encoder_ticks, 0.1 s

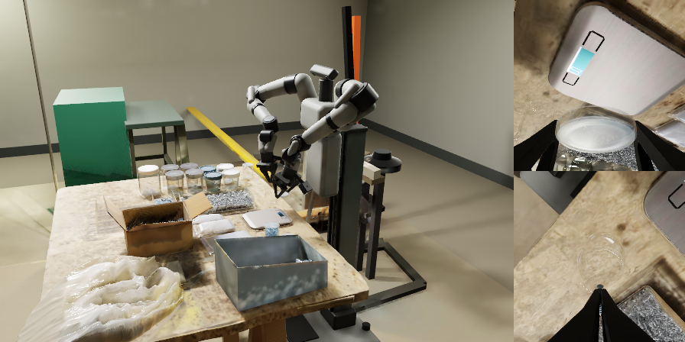R joints -64 48 -88 -142 -21 42 -74, 228 -15 116, -13 3 -99, 72 70 -7, 2. L joints -97 70 -117 -127 -119 -30 8, 246 155 123, 16 -30 -94, 87 49 0, 55. Camera 917 1698 831, -32 -88 -34, -94 34 0
1324,2597,1048,433,1808,2525,1211,2,945,2843,716,601,698,1701,2141,55

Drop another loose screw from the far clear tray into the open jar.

1302,2580,1027,444,1819,2535,1236,0,945,2843,716,601,698,1701,2141,45
